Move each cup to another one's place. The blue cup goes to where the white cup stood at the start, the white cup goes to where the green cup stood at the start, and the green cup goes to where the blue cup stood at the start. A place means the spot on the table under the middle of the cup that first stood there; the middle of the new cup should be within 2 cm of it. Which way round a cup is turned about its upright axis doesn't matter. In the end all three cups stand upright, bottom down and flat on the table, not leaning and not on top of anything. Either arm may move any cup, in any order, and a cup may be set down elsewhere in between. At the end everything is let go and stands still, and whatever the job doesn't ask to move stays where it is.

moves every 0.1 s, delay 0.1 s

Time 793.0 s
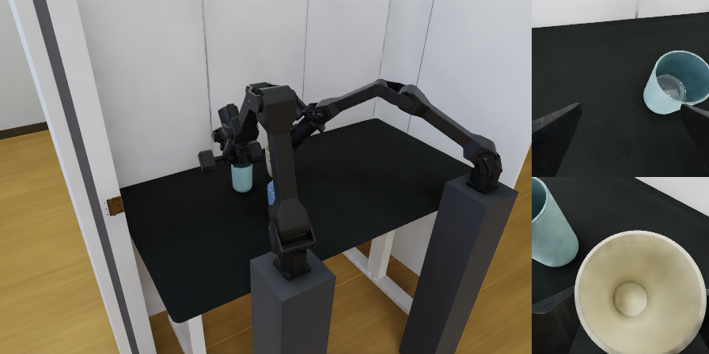C533 R508681561442577524539500592073 L471668526475577559592500538086

R500507500
R501504500500499500514
R500501500500499500514
R500501499500499500510
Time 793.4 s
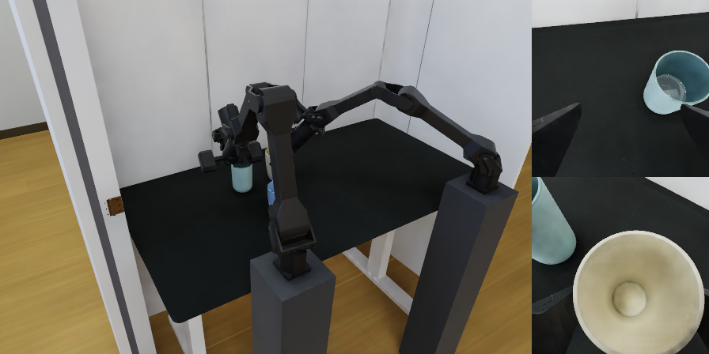C533 R509683561442577524539501592089 L471668526475577559592500538086

hold
R501502500
hold
hold
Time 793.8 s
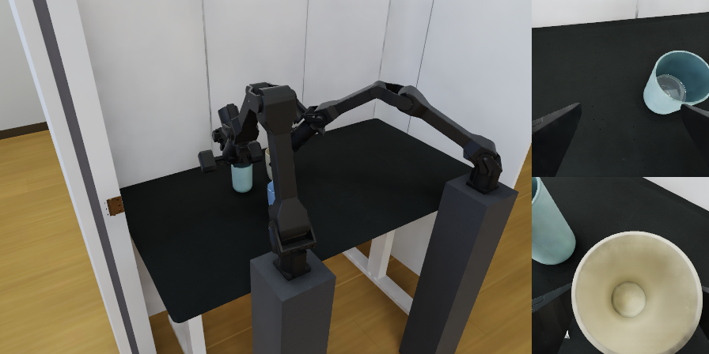C533 R509683561442577524539500592086 L471668526475577559592500538086

R504496498
R508492498
R509489496
R509488496
R509489496
